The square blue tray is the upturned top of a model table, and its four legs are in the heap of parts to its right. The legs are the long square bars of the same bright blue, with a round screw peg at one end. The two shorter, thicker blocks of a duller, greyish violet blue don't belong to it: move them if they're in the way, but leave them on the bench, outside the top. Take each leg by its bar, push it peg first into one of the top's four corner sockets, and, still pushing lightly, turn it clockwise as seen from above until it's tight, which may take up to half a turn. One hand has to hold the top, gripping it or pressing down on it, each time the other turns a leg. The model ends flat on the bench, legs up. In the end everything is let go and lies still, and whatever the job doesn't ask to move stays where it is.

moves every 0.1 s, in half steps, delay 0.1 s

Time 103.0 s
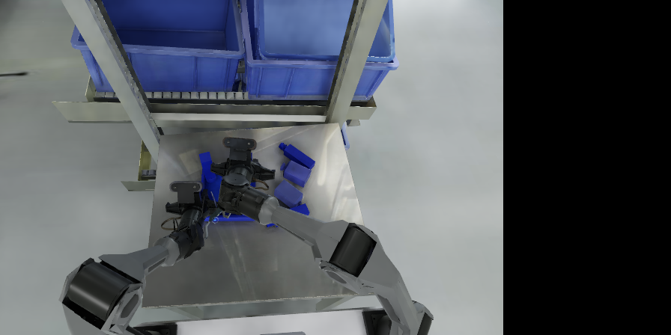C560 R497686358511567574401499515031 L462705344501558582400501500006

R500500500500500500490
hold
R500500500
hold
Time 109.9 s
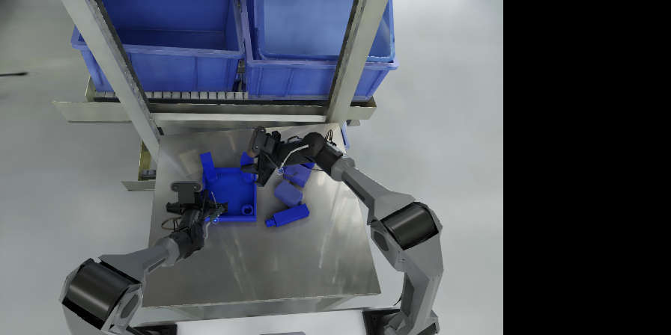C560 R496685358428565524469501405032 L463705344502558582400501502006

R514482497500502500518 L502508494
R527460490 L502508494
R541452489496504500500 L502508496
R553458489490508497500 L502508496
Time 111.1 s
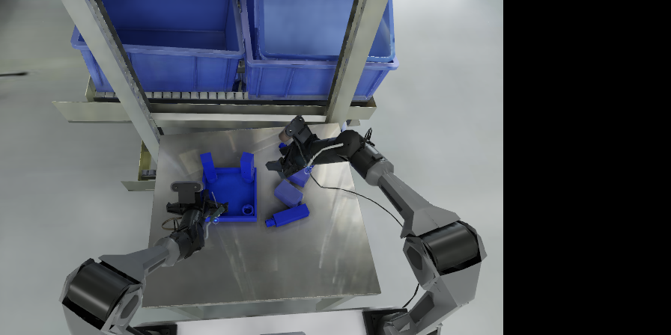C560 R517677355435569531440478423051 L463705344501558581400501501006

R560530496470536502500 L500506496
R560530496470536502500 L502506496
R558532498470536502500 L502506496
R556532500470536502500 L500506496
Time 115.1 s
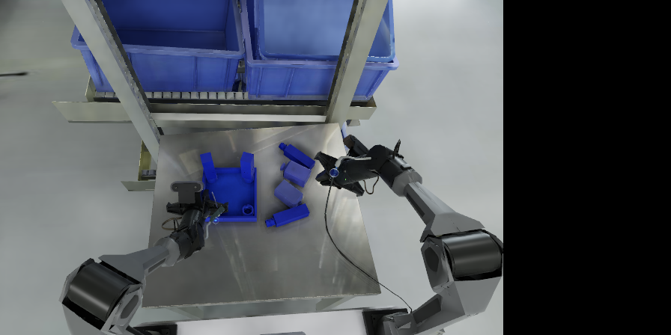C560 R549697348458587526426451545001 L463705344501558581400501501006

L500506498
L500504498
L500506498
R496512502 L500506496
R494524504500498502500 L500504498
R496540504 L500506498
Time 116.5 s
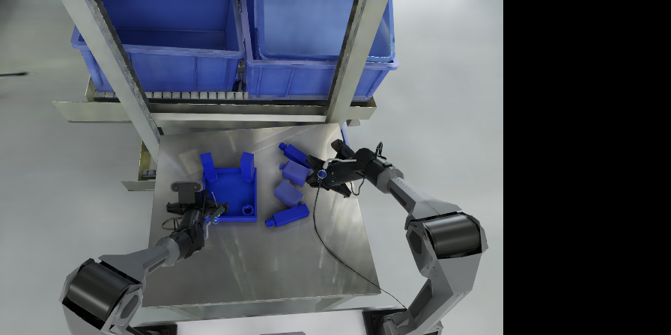C560 R543706352456587524427450546000 L463705344501558581400501501006

R454494531 L500506496
R454492529 L500506496
R454490529506500498500 L500506498
R463478522 L500504498
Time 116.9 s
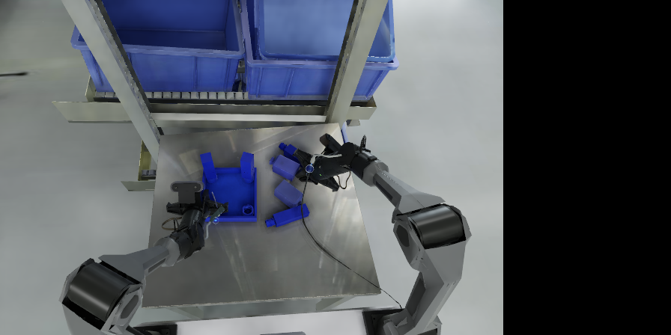C560 R535707357457587524427450546000 L463705344501558581400501501006

R471464516 L500506498
R489440509 L500506496
R502422500 L500506498
R506434496 L500506498
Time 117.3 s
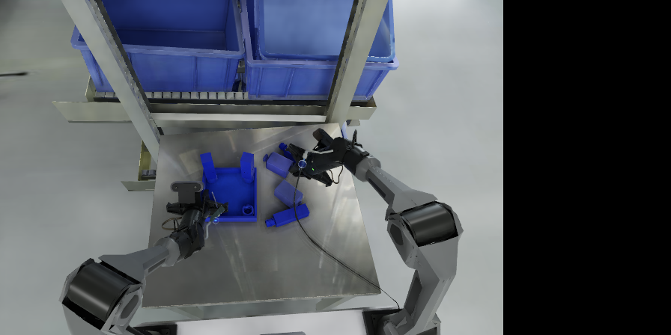C560 R531703359457587524427451547000 L463705344501558581400501501006

R504452500506500500500 L500504498
R504470504506500500500 L500504496
R504478504506500498500 L500506498
R504478506506500498500 L500506498
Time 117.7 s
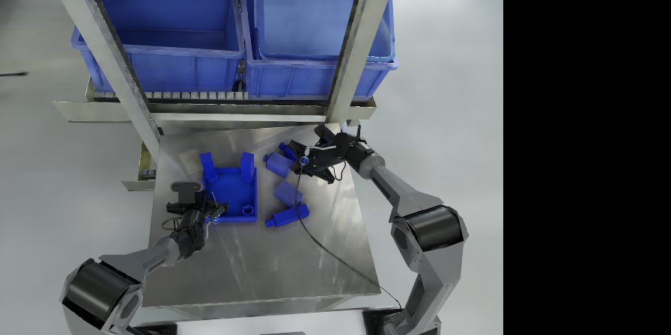C560 R532699358457587523426451546000 L463705344501558581400501501006

R504478506508500501500 L500506498
R502480504506500500500 L500506498
R502486504 L500506496
R500494502 L500506496
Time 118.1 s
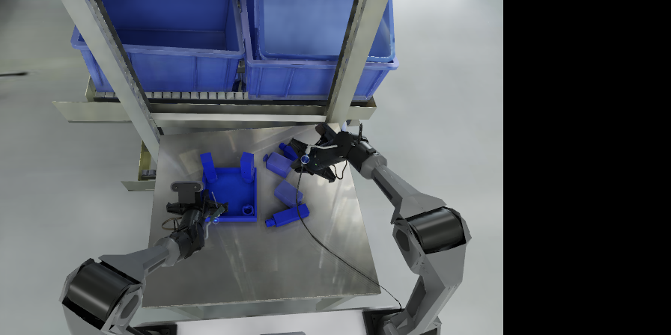C560 R532696358457587525426450546000 L463705344501558581400501501006

L500506498
L500506498
L500506496
R502500502495512508540 L500504498
R504502504491524515540 L500506498
R504502506487534521540 L500506496
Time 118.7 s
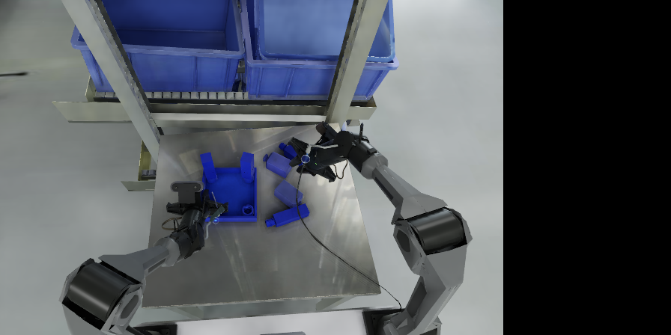C560 R532696359456586526429449549032 L463705344501558581400501501006

R504506504482538525528 L500504498
R504506504480540525515 L500506498
R506506504480540525505 L500506496
R504506502480540525500 L500506498
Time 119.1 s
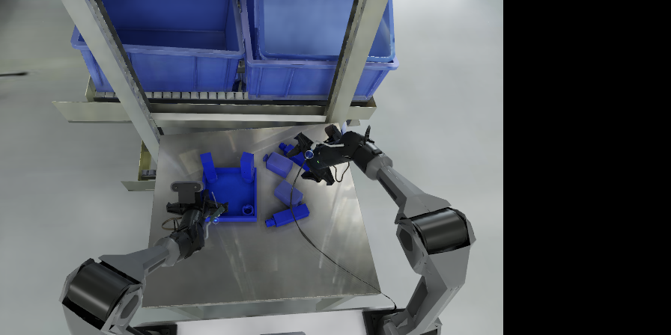C560 R533696360452583528445446564060 L463705344501558581400501501006

R504508502480540525500 L500506498
R504508502480540527500 L500504498
R504508502478538527500 L500506496
R506506502478538527500 L500506496
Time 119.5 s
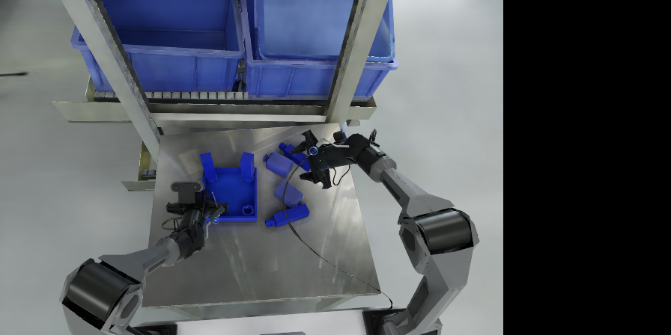C560 R534696360448580532468448579060 L463705344501558581400501501006

R506506502478538527500 L500506498
R506508502478538525500 L500504498
R504508502478538527500 L500506496
R504508502476538527500 L500506496
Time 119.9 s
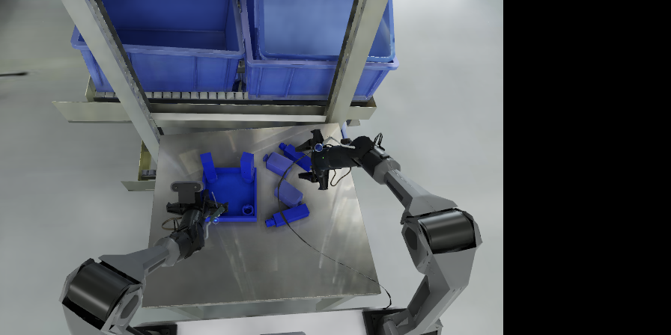C560 R535697362445576535491453588060 L463705344501558581400501501006

R504508500476538527500 L500506498
R504508500476538527500 L500506498
R506510500476538527500 L500506496
R506508502476538527500 L500504498
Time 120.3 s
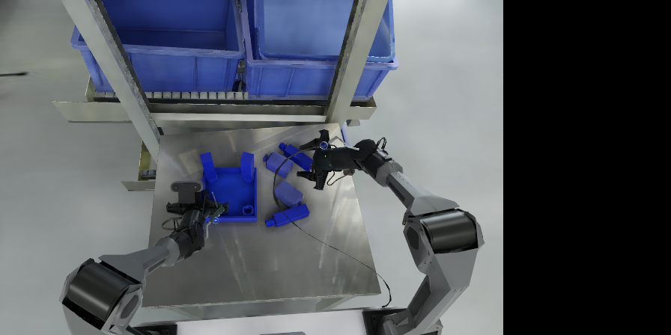C560 R536697363444573539516463592060 L463705344501558581400501501006

R506508502476536529500 L500506498
R506508502476536529500 L500506496
R506510500476536529500 L500504498
R506512502474536528500 L500506498
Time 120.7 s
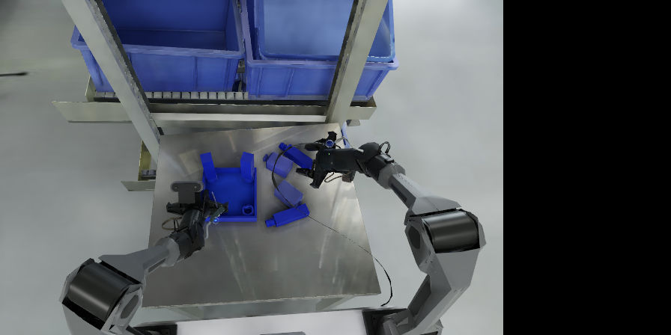C560 R537697364443570544539476589060 L463705344501558581400501501006

R506512502474536528500 L500506496
R502510498481524521500 L500504498
R502512496483518517500 L500504498
R504514498485516515500 L500506496
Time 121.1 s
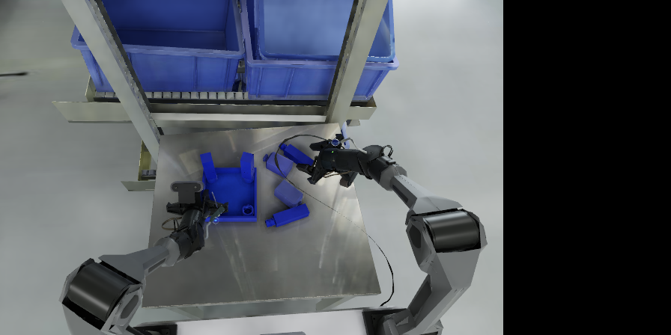C560 R539697367445568549557488581060 L463705344501558581400501501006

R506516500485518517500 L500506496
R506518500485518517500 L500506498
R500518496487512513500 L500506498
R497518492487506509500 L500506496
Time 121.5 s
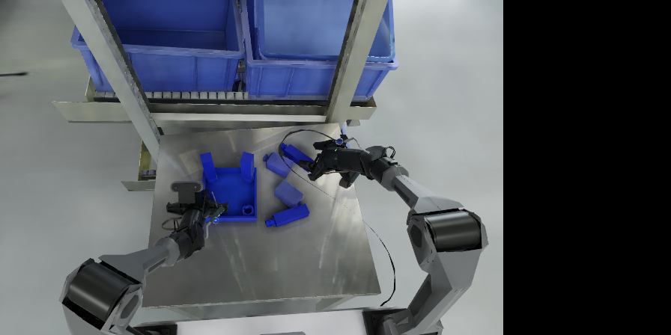C560 R541697368446566552565494576060 L463705344501558581400501501006

R493518490490502507500 L500506496
R493518488490500507500 L500506498
R493520488492498505500 L500506498
R493518488492498505500 L500504498
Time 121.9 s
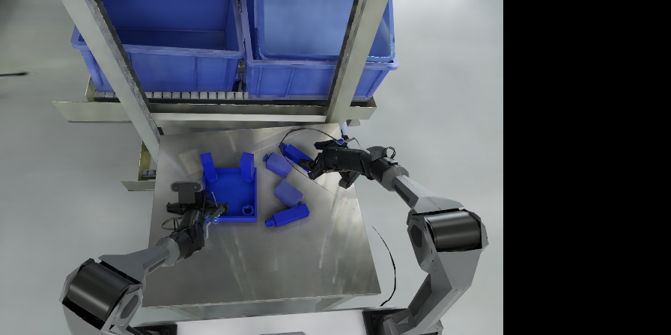C560 R541697369446566553567496574060 L463705344501558581400501501006

R491516487492498503500 L500506498
R493508491496496504500 L500506496
R494504494 L500504498
R496502496 L500506498
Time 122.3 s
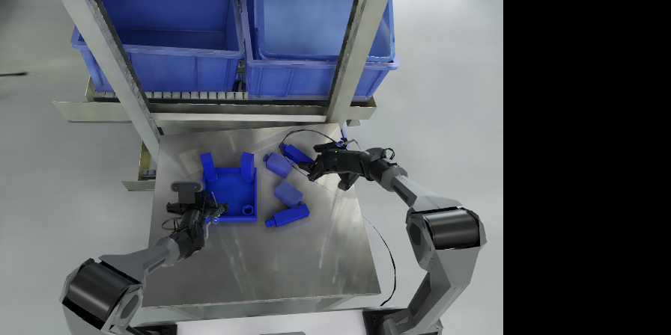C560 R541699367445566550567499574060 L463705344501558581400501501006

L500504498
L500506498
L500506496
R500512500 L500506496
R500524500 L500506498
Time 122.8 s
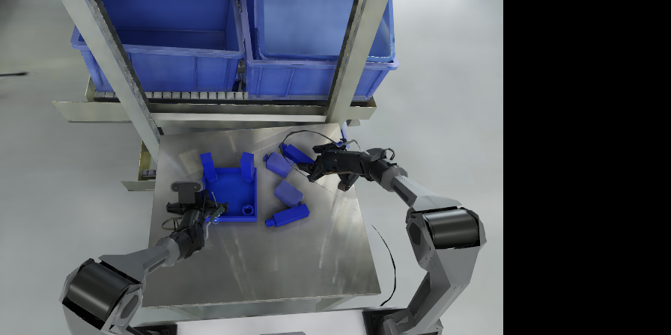C560 R541699367444566550566499575060 L463705344501558581400501501006

R500520500 L500506498
R502520500 L500504496
R502518502 L500506496
R502520502 L500506498
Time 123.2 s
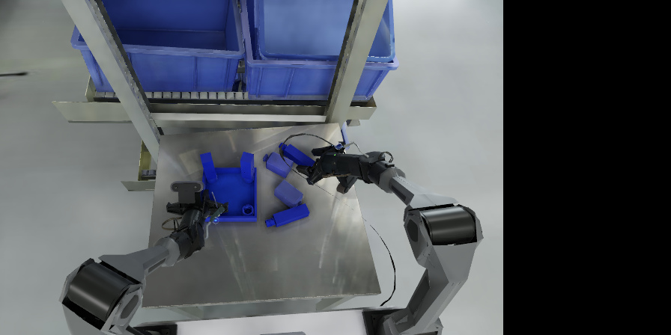C560 R540703367443566549566500575060 L463705344501558581400501501006

R504516502 L500506498
R502514502 L500506496
R502514502 L500506496
R500516502 L500506498
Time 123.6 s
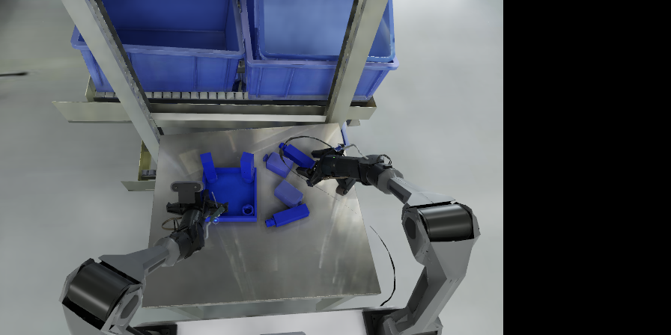C560 R540705367444566550566500575060 L463705344501558581400501501006

R500518500 L500506498
R500512500 L500504498
R500506500 L500504498
L500506496
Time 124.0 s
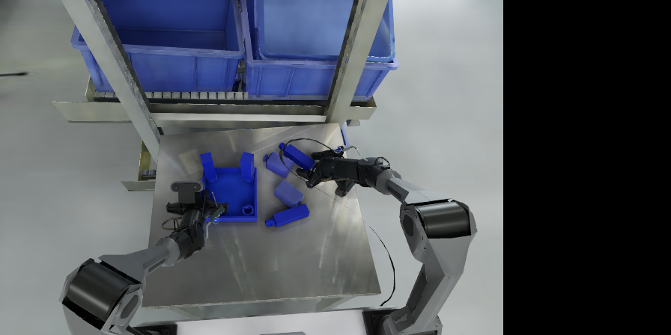C560 R541708367444566550567500575060 L463705344501558581400501501006

L500506496
L500506498
L500506498
L500506498
L500506498
R498500500498500500460 L500506498
R498498500498500500460 L500506496
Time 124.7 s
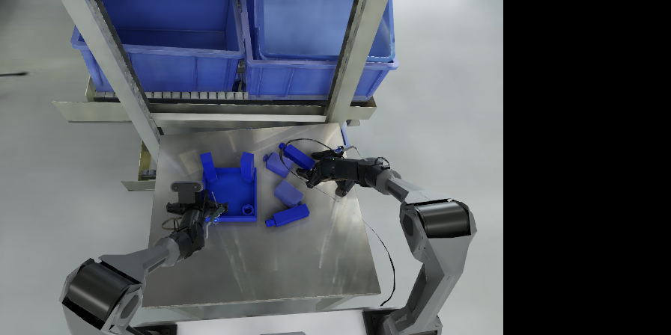C560 R541708367444566550567500575053 L463705344501558581400501501006

R498498500498500500460 L500506498
R498498500500500500470 L500506498
R498498500500500498470 L500506496
R498498500500500498470 L500504496
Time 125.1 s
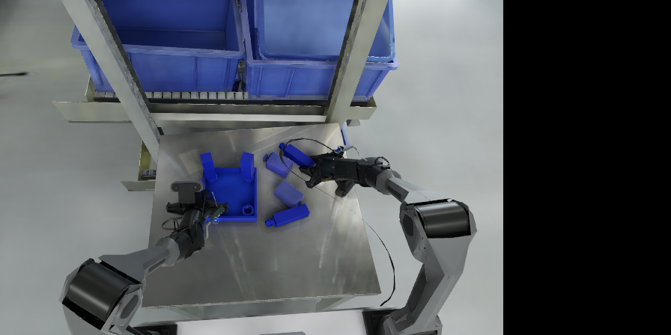C560 R541708367444567550567500574031 L463705344501558581400501501006

L500506498
L500506498
L500504498
L500506498
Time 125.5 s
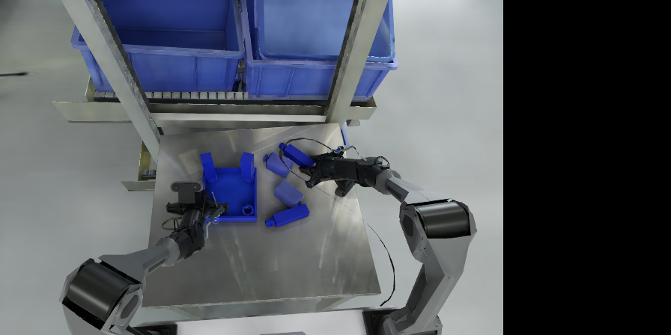C560 R541708367445567550567500574031 L463705344501558581400501501006

R500474500 L500506496
R500448500 L500506496
R494420496508496501490 L500506498
R488400495514494503490 L500506498
